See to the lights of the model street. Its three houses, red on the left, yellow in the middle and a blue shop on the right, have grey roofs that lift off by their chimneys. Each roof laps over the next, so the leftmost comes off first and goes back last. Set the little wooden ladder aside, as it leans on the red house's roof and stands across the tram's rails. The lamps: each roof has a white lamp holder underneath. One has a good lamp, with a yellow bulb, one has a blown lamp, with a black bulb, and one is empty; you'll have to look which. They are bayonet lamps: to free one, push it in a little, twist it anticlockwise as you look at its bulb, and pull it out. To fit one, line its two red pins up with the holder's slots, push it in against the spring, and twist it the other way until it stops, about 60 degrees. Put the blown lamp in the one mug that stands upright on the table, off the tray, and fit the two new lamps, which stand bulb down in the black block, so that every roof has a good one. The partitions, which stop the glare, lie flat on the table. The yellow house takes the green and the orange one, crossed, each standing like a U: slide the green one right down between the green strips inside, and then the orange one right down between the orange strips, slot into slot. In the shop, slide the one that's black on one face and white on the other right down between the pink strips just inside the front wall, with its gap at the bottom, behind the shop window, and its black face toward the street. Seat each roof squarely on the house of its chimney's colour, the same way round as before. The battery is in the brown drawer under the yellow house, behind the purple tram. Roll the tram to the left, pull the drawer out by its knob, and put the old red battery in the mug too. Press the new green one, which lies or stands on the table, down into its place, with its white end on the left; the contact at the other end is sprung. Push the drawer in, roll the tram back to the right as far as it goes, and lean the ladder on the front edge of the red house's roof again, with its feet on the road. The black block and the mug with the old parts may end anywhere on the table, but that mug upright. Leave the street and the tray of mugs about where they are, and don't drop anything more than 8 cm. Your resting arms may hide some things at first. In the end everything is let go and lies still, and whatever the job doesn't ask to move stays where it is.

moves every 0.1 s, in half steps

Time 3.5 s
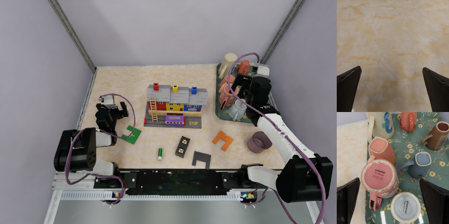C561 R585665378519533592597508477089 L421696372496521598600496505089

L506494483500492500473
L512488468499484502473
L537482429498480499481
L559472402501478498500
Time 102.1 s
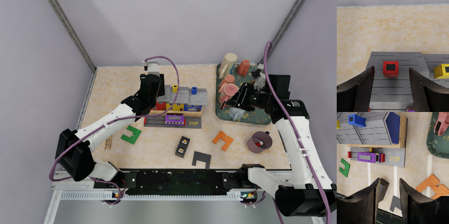C561 R560657348460564566584554499028 L478660379505535594600498495050

L505530530
L505520522502502499500
L506516518
L502516507498500501500
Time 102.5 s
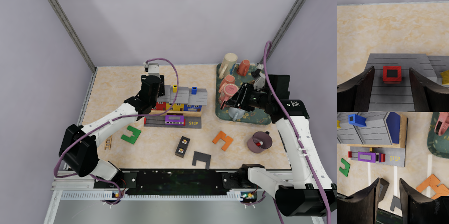C561 R560657348460564566584554499028 L478665382505535593600498495050

L498520499495500505500
L499514498495500505500
L497512497495500505500
R499496502 L497510497495500503500
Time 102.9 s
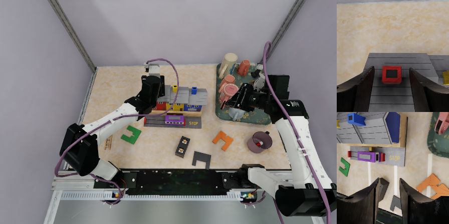C561 R560657348460564566584554499028 L478666382505536593600498495050

R499496502 L499510498
R499496502 L499510498
L499510498
L499510498
L499510498
L499510498
L499508498
L501506498
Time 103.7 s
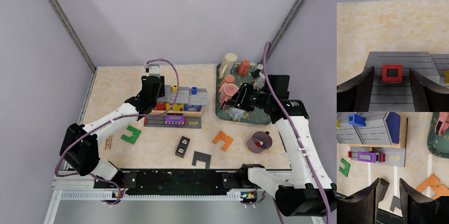C561 R560657348460564566584554499028 L478667382505537593600499495050

L501504498
L501504498
L501504498
L501504498
L501504498
L499504498
L501504498
L501504498
L501504498
L501504498
L501504498498500501460
L501504498498500501460
L501504498498500501462
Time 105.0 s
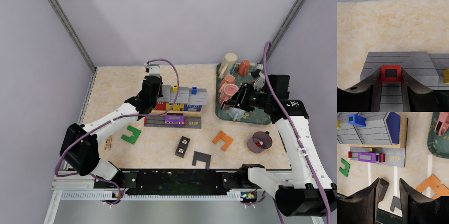C561 R560657348460563566584554499028 L478667382506537593600499494024

L498504499498500501477
L498504499498500501477
L498504499498500501477
L498504499
L496504499
L496504499
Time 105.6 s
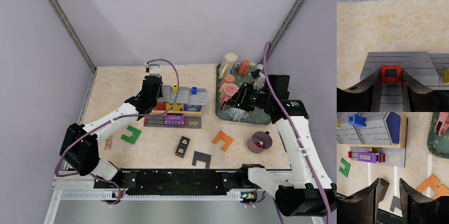C561 R560657348460563566584554499028 L478667382506537593600499494024

L496504499
L498462501507498498490
L501420504515498491490
L499398504518498488490
L499378502522498485490
L498364499527498482490
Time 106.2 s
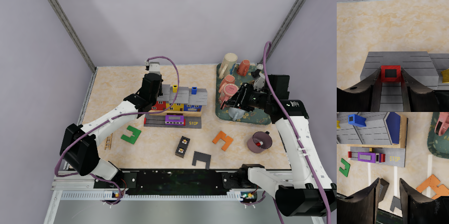C561 R560657348460563566584554499028 L478664382505539592600500494024

L495350497530498479490
L490334489535498476490
L488322484535498476490
L488324484535498476490
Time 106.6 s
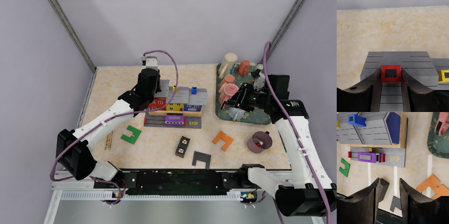C561 R560657348460563566584554499028 L477653381506535593600497494024

L488330484535498476490
L491352487533498477490
L490374489530498479490
L499426498520498487490
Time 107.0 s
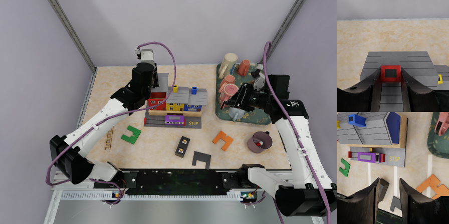C561 R560657348460563566584554499028 L476643380507531595600494494024

L505470503513500491490
L505472505513500491490
L505468505515498491490
L505466505515498491490
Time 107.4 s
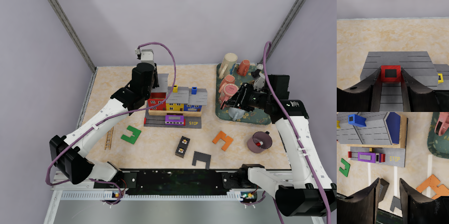C561 R560657348460563566584554499028 L476643379507531595600495494024

L505466505515500489490
L505466505515500489490
L505464505515498489490
L505460505515498489490
L506460508515498489490
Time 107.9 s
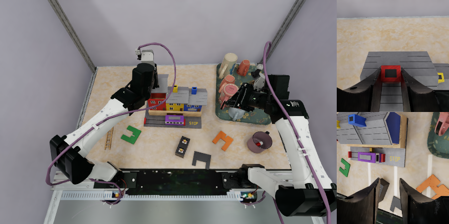C561 R560657348460563566584554499028 L476644379507532594600495494024

L507460506515500489490
L506458508517498490490
L505454505518498488490
L504454507518498488490
L504454507518498488490
L500500500500500500490
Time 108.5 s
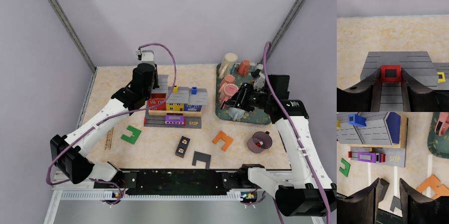C561 R560657348460563566584554499028 L476645379507533594600496494024

hold
hold
L503480505508500494490
L504464507513500491490
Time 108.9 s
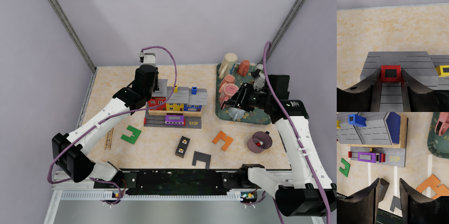C561 R560657348460563566584554499028 L475650378506539592600500494024

L504460507515500489490
L504460507515500489490
L502470507512498493490
L501488502505498497490
L499496502502498499490
L499494502
L501488504505500497490
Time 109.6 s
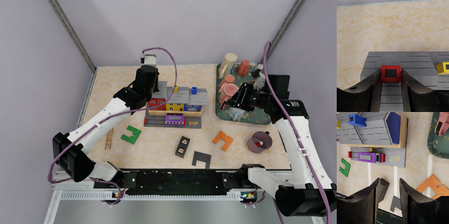C561 R560657348460563566584554499028 L475652378505542591600502494024

L502480507507500496490
L502476507510498494490
L504474509510498492490
L504472509512498493490
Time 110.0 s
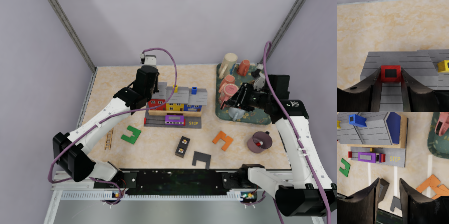C561 R560657348460563566584554499028 L475653377505543590600502494024

L504472509512498493490
L504472509512498493490
L504472509512498493490
L504472509512498493490
L504472509512498493490
L504474509510498492490
L502478507510498494490
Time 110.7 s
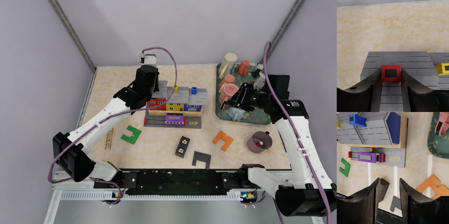C561 R560657348460563566584554499028 L475651378506540591600501494024

L499484504505498495490
L498488501
L498490499
L498490499
L498490499
L498490499
L498490499
L498490499
L498490499
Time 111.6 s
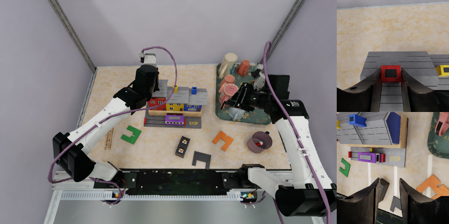C561 R560657348460563566584554499028 L475651378506540592600500494024

L498490499
L498492499
L500492500
L500492500
L504516509490510506490
L510540519476518512490
L513522561472530511490
L516502597468540510490
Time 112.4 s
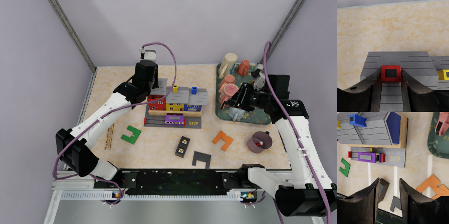C561 R560657348460563566584554499028 L475650385508545589600501490024

L513484635476548504490
L506476652484556498490
L509508657493560496490
L517544657497564495490
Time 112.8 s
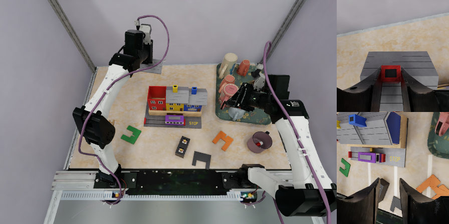C561 R560657348460563566584554499028 L471643413523545587597498476024

L540588642505564495490
L560608635514562495490
L586648592514560495490
L605660564514556493490
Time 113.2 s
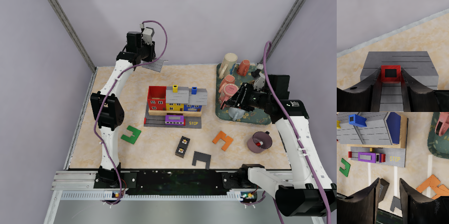C561 R560657348460563566584554499028 L474665433541545579590496456024

L620662525514552493490
L627660504514548493490
L618656485512542495490
L604648475507538496490
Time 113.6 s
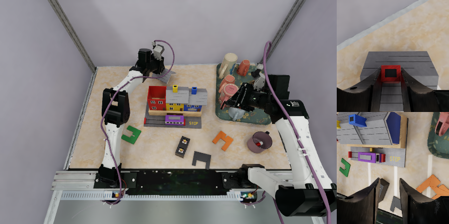C561 R560657348460563566584554499028 L485689435552543573583495444024

L568622476505528497490
L537600485505520497490
L524574488504514499490
L517576484498512499490
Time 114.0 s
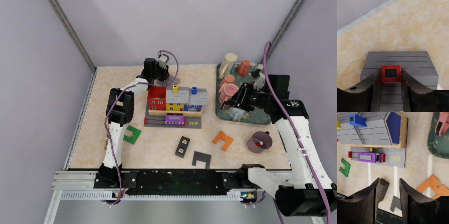C561 R560657348460563566584554499028 L492702433558541571579495439024

L516582479493512502490
L513590474487512503490
L497548489493508502490
L478508505500504500490
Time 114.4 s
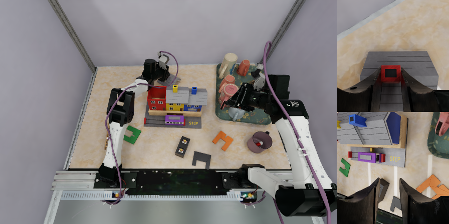C561 R560657348460563566584554499028 L493702435559537572578496438024

L479508503
L483510502
L492510498498506501490
L504510493498508501490
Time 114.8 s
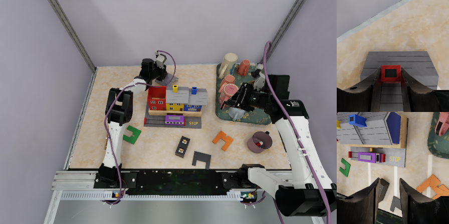C561 R560657348460563566584554499028 L489702436557537573580496440024

L511510490498510501490
L511510490498510501490
L511510490498510501490
L511510490498510501490
L511510490498510501490
L510510492498510501490
L508510492498508501490
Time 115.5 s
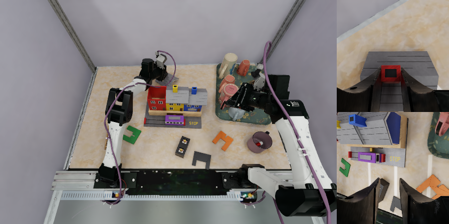C561 R560657348460563566584554499028 L489702436559537572578497438024

L506510493
L505510497
L503510497
L503510497
L503510497
L503510497
L503510497
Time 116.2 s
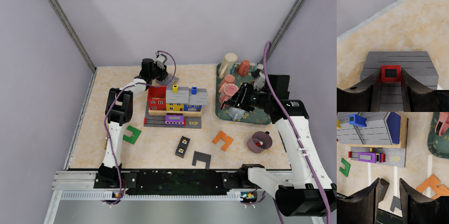C561 R560657348460563566584554499028 L490702435559537571578497437024

L503510497
L503510497
L502510499
L501508498
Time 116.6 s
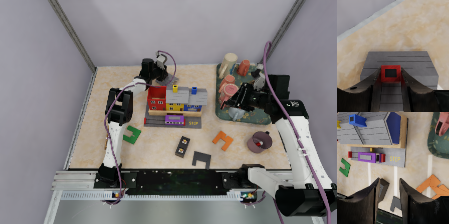C561 R560657348460563566584554499028 L490702435560537571577497437024

L501510498
L501508498
L501508498
L501508498
L501508498
L501508498
L501508498
L501508498
L501508498
R500502500 L501508498498500499527
L501508498500500500527
L501508498500500500525
